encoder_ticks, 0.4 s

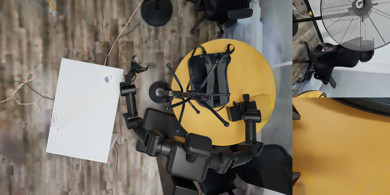R joints -23 -58 37 -75 -31 47 24, 455 -496 42, 35 3 -94, 44 -89 13, 85. L joints -8 27 22 -88 13 24 -46, 565 445 275, 90 -36 -25, -37 -93 0, 107. Camera 316 385 1746, -3 -3 -100, 26 -97 2
1791,1394,2473,1194,1693,2580,2324,85,1961,2359,2294,1043,2191,2320,1527,107

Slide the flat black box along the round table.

1991,1303,2357,1064,1618,2557,2283,85,1961,2359,2294,1043,2191,2320,1527,107
